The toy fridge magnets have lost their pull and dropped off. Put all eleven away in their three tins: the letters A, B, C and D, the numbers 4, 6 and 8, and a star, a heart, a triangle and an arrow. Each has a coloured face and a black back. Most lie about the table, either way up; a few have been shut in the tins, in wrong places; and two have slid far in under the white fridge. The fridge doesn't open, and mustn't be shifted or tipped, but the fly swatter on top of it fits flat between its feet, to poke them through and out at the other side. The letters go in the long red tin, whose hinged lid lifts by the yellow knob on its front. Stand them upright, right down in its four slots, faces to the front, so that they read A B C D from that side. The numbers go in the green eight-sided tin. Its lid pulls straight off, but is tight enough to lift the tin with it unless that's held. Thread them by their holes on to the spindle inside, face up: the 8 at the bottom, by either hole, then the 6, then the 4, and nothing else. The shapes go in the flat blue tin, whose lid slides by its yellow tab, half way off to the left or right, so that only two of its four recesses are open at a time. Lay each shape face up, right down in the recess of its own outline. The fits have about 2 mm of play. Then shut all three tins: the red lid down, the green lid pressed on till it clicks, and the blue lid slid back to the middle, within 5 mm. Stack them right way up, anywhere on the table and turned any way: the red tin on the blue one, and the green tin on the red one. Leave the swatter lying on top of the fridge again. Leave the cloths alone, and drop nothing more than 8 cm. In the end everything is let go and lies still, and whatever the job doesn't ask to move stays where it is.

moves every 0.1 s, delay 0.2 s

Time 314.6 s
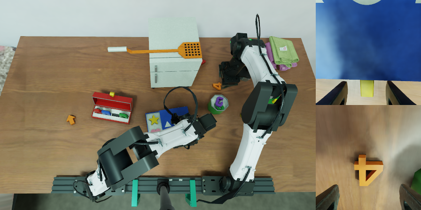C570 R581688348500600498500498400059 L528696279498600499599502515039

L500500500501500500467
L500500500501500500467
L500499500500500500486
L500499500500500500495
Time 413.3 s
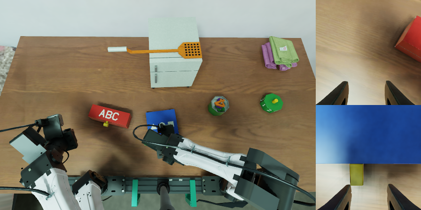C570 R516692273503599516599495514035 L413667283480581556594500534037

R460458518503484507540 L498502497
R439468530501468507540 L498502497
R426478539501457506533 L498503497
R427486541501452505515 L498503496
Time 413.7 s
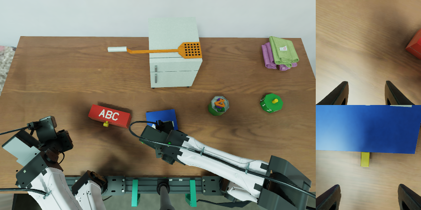C570 R507681276496598517597499526075 L411667283479581555593500536037

R428487542503451505507 L499503497
R427486542504450506500 L499502498
R425486542506450508500 L499501498
R425486543508451509500
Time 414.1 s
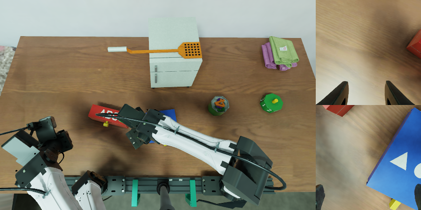C570 R484677290485598512574502568089 L411667282479581554593499537037

R433491538509457508500
R439496535509462508500
R461506522505477505500
R479513513503490504500
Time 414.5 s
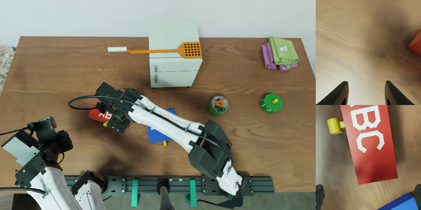C570 R463675303473596510536501593089 L411668282479582554593500538037

R491510506501498503500
R494505505
R497505503
R497503504
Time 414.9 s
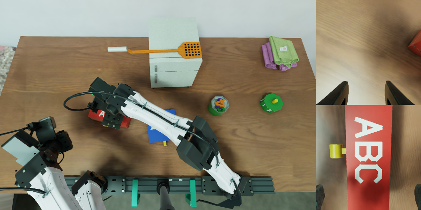C570 R458677305470595509526499597089 L411668282479582553593500538037

R497503504
R497503504
R498503503
R499504502
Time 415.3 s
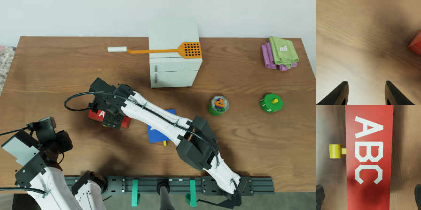C570 R458677306469595509526499597089 L411668282479582553593500538037

R498504501
R498503501
hold
R498498501
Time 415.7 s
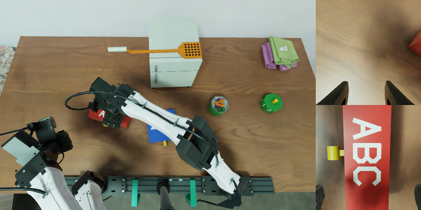C570 R458679306469595509527500596089 L411668282479582553593500538037

R498496501
R498496501
R498496501
R498496501
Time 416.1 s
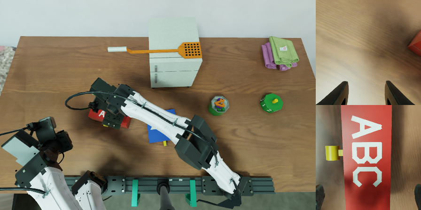C570 R458679306469595509528500596089 L411668282479582553593500538037

R499497500
hold
hold
hold
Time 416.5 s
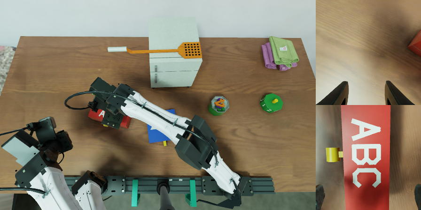C570 R457679306469595509528500596089 L411668282479582553593500538037

R498509498499499499500
R496519495
R496527496
R501534496498499497500
R506538493497499495500
R506539493497499496500
R506538493498499496500
